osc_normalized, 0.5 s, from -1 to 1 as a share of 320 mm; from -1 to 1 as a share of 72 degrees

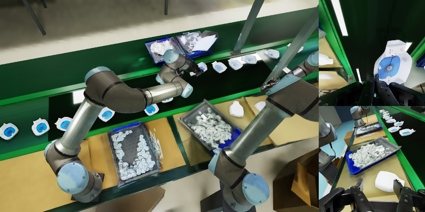R 541 -587 175, -35 74 -58, 94 26 -23, 62. L 701 -218 179, 32 -69 -65, 93 38 5, 2. Camera -156 17 1065, 54 2 -84, 5 -100 1

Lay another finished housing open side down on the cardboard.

[-0.068, 0.224, 0.170, 0.189, 0.178, -0.123, -0.41, -0.168, -0.024, 0.246, -0.179, 0.076, 0.130, 1.00]
